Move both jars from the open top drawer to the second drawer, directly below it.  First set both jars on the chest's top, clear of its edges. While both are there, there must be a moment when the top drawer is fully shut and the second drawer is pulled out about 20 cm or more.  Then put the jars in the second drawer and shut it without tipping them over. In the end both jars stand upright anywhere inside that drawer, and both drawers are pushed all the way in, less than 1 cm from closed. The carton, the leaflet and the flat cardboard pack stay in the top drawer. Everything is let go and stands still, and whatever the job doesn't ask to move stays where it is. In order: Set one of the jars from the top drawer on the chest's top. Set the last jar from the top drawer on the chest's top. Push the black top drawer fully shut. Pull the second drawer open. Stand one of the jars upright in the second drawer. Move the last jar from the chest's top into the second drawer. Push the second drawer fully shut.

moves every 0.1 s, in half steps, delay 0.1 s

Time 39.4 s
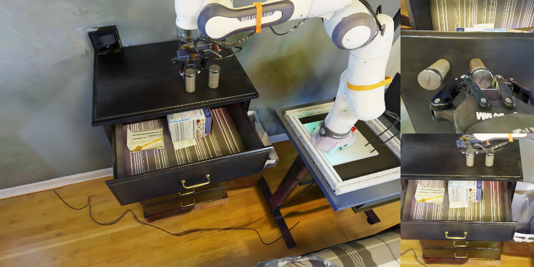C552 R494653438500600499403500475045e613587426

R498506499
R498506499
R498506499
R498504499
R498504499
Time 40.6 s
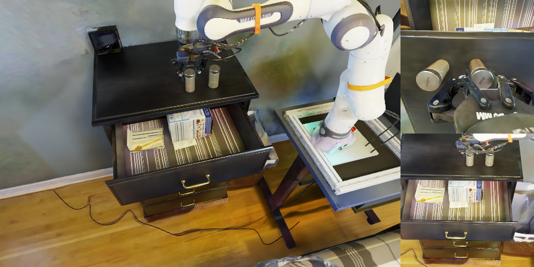C552 R493655437501600499403501475057e613587426

R507458481502500501512
R513424460
R524406438504498501500
R537400423505494497500
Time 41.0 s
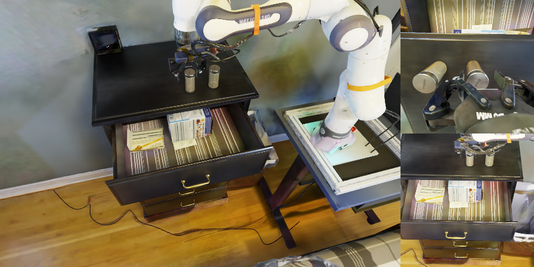C552 R492652434500600499403499475074e612588425

R545424415514484496500
R549450414523474494500
R543474435521476493500
R545494436524472490500
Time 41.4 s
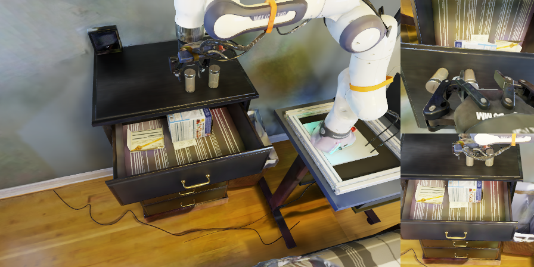C552 R494642419499600506406501465074e615586420

R551504438527468491500
R548504457523474492500
R552506448523468492460
R553506445527464491460
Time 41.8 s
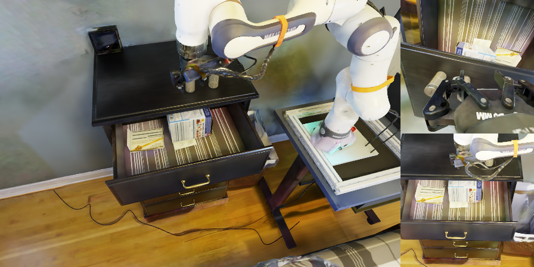C552 R497644409500599517411507454070e616585415

R548502462523470494460
R551506452525466493460
R552510448527462493460
R545504465523468494460
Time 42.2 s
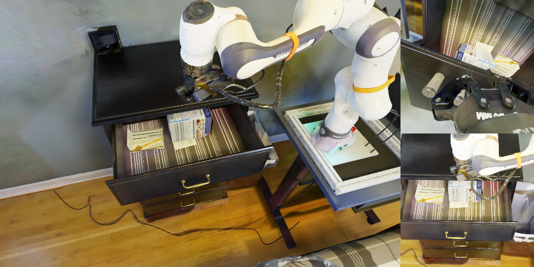C552 R500647399499596528419516443031e617584411

R548508456524466495468
R547512451526462495478
R541506466522468496488
R542510456524464495500
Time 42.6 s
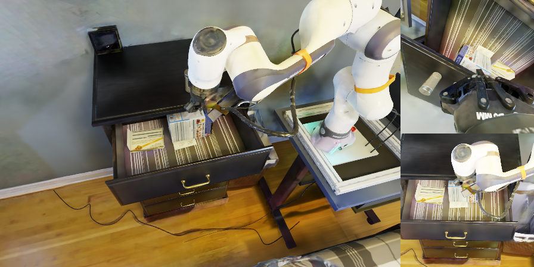C552 R504650391497593537427523435001e619584408

R541512451526460495500
R537508467522466496500
R537512457524464496500
R537514452526460495500
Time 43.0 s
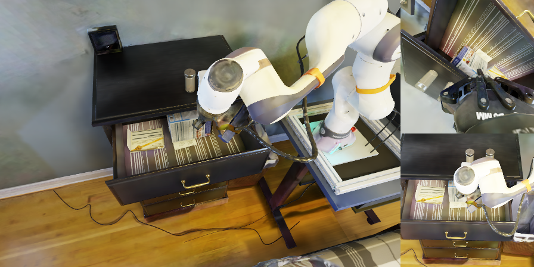C552 R508654382492588546438532428000e620584404

R531508465522466496500
R534512456524464496500
R531514449526460495500
R526510462522468496500
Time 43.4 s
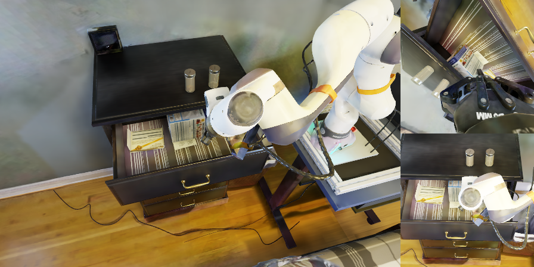C552 R512657373485582555452543423000e622584401

R526516453524464495500
R527520449527462493500
R521514462523468494500
R525520455524466495500
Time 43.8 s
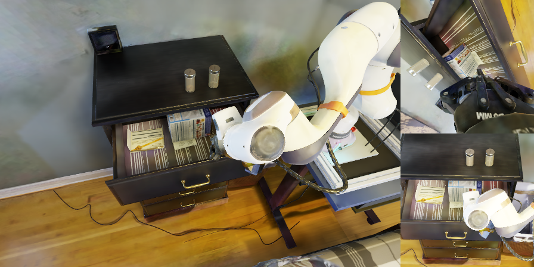C552 R515661363477576560465551422000e622585397

R526522451529462494500
R521514464524468495500
R525520457526466495500
R526524453529462494500
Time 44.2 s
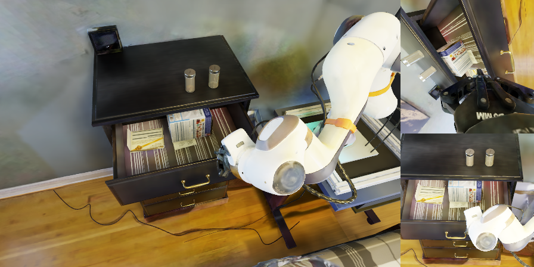C552 R518666355468570564477560423000e622586393

R520516468524468495500
R523526465527466493500
R521534464529462494500
R515524477524470495500
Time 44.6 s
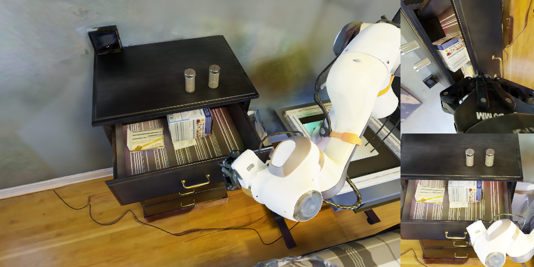C552 R521671348461564566488568427000e622588390

R512534489524468495500
R503536503524466495500
R501534511523466494500
R499530516521470493500
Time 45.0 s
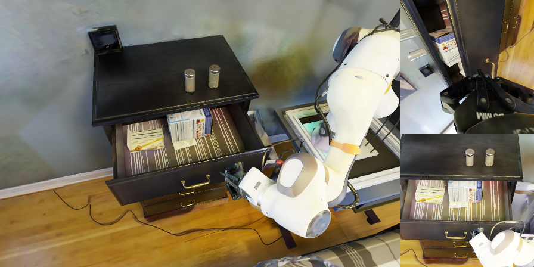C552 R522678345452557567499576434000e621590387

R501522519518474495500
R498514520516478496500
R498510520514480496500
R496506520511482497500
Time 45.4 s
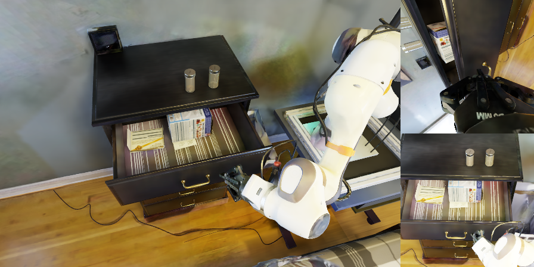C552 R522684347446553566507581441000e621590387

R496504520511484497500
R497504518511484497500
R499504518509484496500
R498500516507488496500
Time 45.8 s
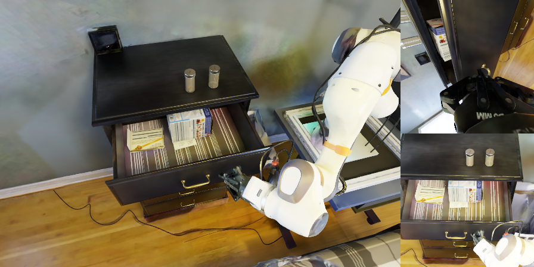C552 R522687348443550565510583445000e621590387

R498494514507490496500
R499488512505492497500
R499486510505492497500
R500486508505492497500
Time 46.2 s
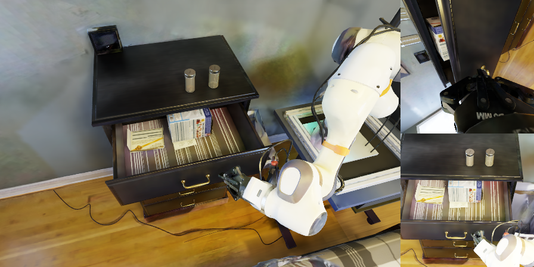C552 R522688349442550565511583446000e621590387

R500486508503492497500
R500488508502494499500
R502488509
R502490507
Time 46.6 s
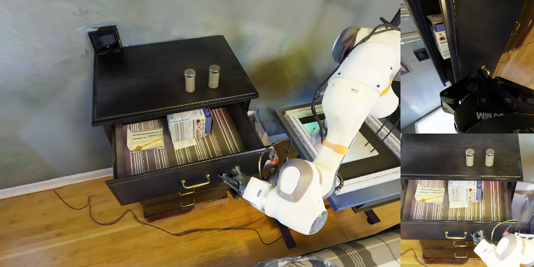C552 R521687349441549564513584447000e621589388

R503494503
R504498501
hold
hold
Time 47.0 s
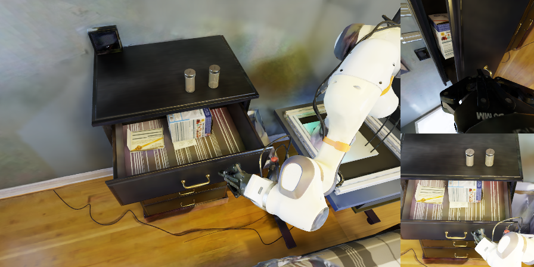C552 R522686350440549564514584448000e622588389

hold
hold
hold
hold
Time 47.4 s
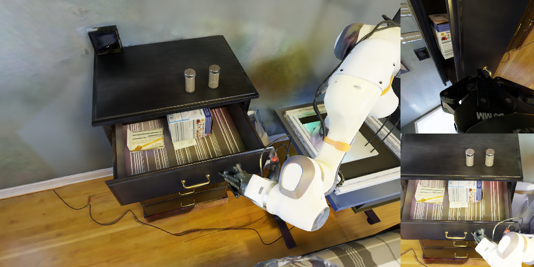C552 R522686350440549563514584448000e622588389

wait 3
R495502511
R491502523
R490502535
R490502541
R488498557
R488494570
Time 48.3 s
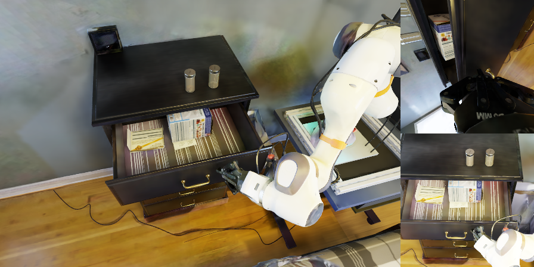C552 R520687354441549564514584448000e622588390

R486492585
R483490610
R481490617
R479490625
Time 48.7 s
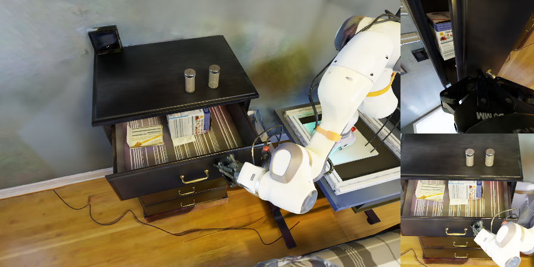C552 R517688363440550562515583447000e623585395

R478490627
R479490625
R487490602
R487490602
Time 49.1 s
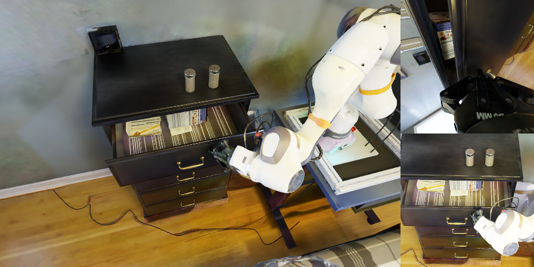C552 R513688378440550563515584447000e625583400

R487490602
R485490610
R489490597
R487490602
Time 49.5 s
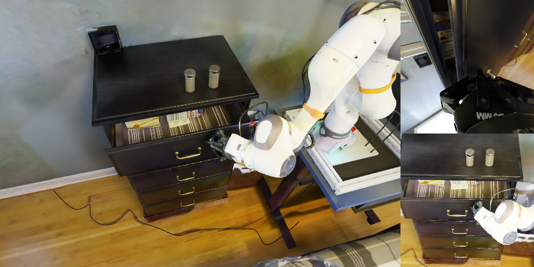C552 R510688389440550562515584447000e626581404

R486490606
R486490606
R487490604
R489490597
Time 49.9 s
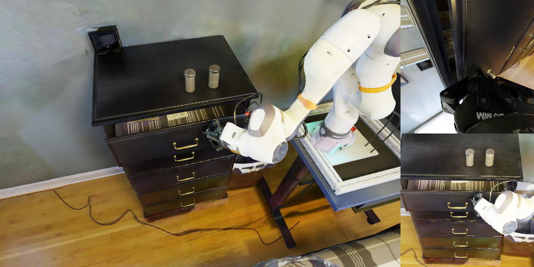C552 R507688399440550562515584447000e627580407

R493490583
R497490562
R500490552
R499490546
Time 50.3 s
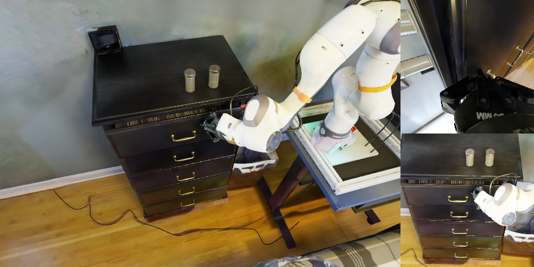C552 R505688409440550563515584447000e627580409

R499490546
R501490542
R500490544
R499490546
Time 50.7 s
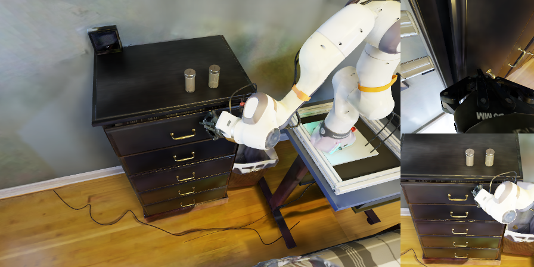C552 R505688410440550562515584447000e627579410

R499490546
R499490548
R499490546
R501490540
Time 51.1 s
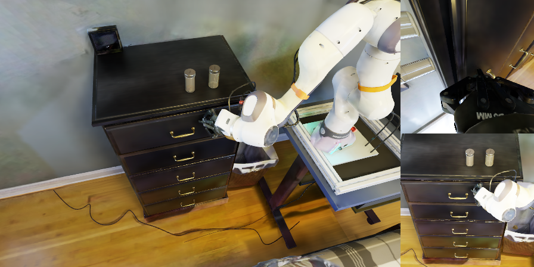C552 R504688413440550562515584447000e627579411

R503490534
R504490530
R504490528
R503490526
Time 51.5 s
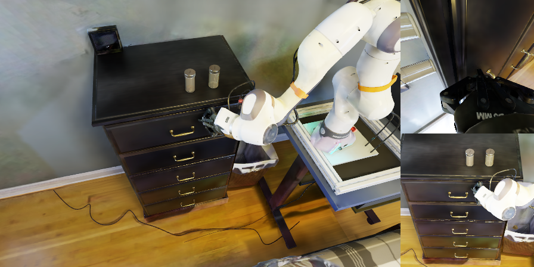C552 R504688414440550562515584447000e627579411

R503490520
R501490517
R501492517
R501492517
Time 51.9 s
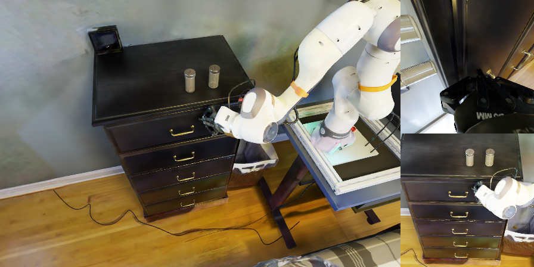C552 R504687415440550562515583447000e628579411

R501492517
R501492517
R499492516
R499494516
R499494516
R499494516
R499494516
R505506489502504501534
R509520463502504501534
R512528443504504501531
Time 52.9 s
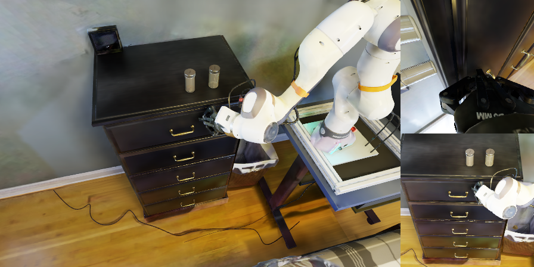C552 R505687415440550562515583447008e628579411

R508548427504504501521
R506568414502504501512
R501578409
R490590420
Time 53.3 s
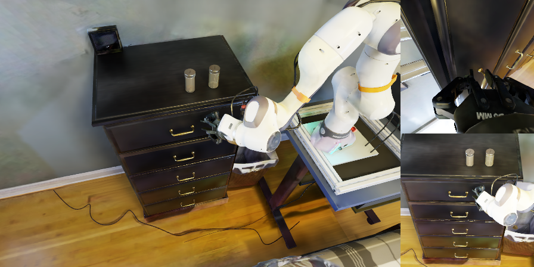C552 R507692409439549563515584448034e625581409

R480600432
R475602441
R471606450
R468606453
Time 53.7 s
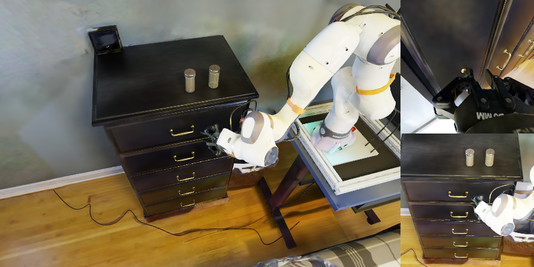C552 R507705404441550563515584447034e617586404

R465604457
R464606459
R462606458
R463604460
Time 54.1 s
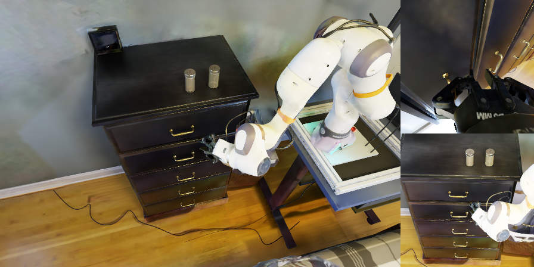C552 R505719402442551563515583447034e608594401

R462606464
R462606466
R462602466
R468580466
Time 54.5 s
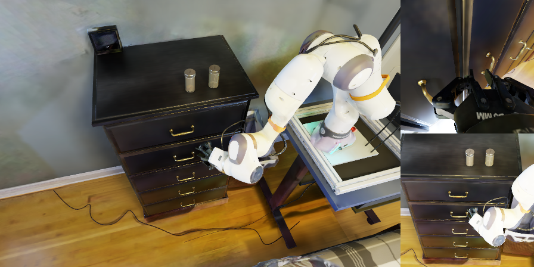C552 R501733402442551564515584447034e600604397

R470570468
R471560471
R472554473
R476552474
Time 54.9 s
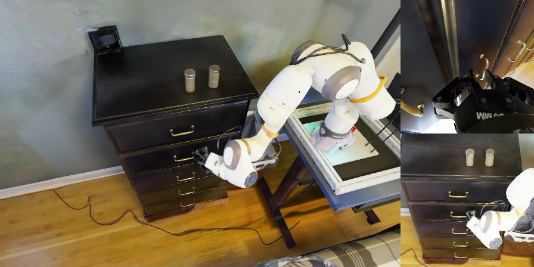C552 R498740403442550564515584448034e596610396

R481548474
R483544472
R484542470
R484540470
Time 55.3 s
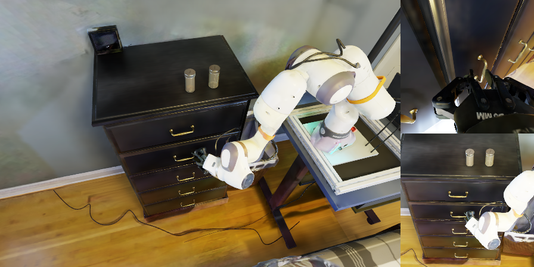C552 R496744404442549565514584448034e593614395

R485540471
R487540471
R490536468
R491532466
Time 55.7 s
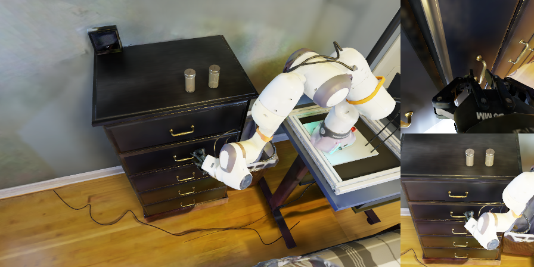C552 R495746405442549565514585449034e592616395

R493528467
R493524467
R493524467
R495524467
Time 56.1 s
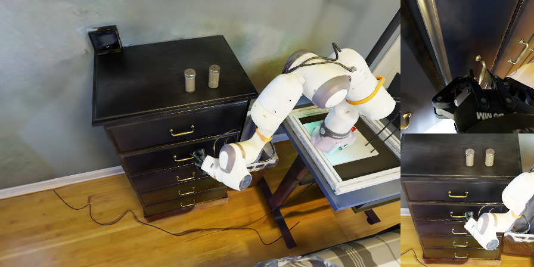C552 R495747405442549565514585449034e592617395

R497522468
R499518475
R498510485
R499502496
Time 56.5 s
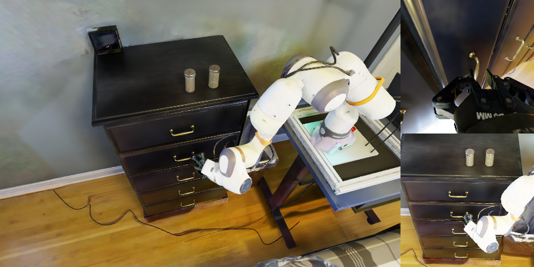C552 R494750401440549564514584448034e591619393

hold
R501496504
R503496505
R505496505
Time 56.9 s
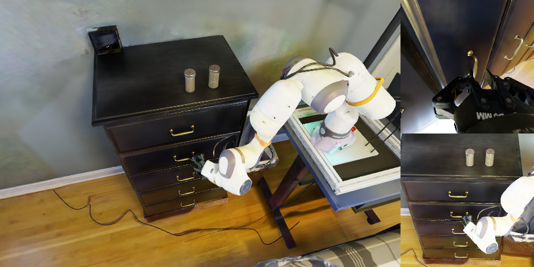C552 R494750400440549563514584448034e591620393

R505496505
R505496505
R503496503
R504496501
R504496501
R504496499
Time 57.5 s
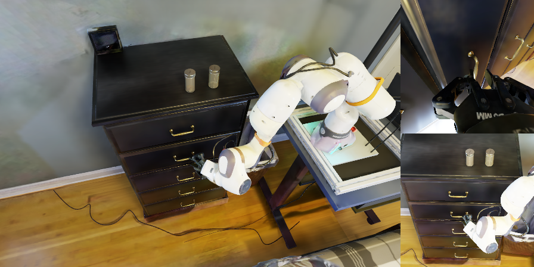C552 R494750401440549564513584448034e591620393

R504496499
R504498501
R506498502
R505498504
R504500501
R504500501
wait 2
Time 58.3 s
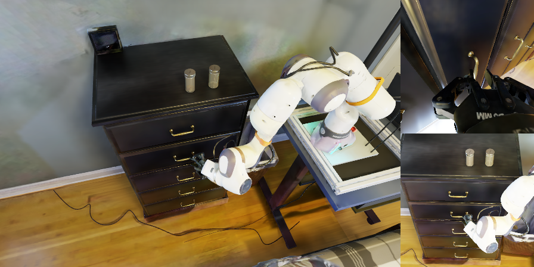C552 R494750401441549564514584448034e591620393

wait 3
R488506511
R482510520
R474514526
R476516520
R471518515
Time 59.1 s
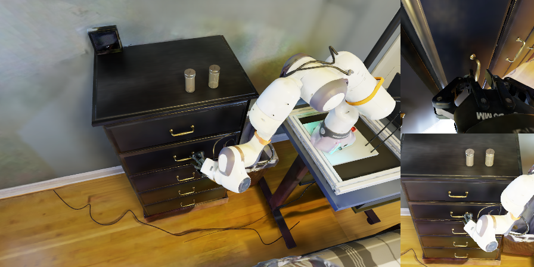C552 R494750404442549565513584448034e591620394

R469522508
R467524505
R465528507
R465530507
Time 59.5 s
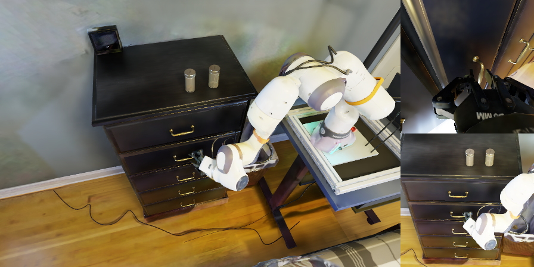C552 R493750406443549565513584448034e590620396

R464530509
R465528505499494502500
R469524499499494502500
R472522496499494502500
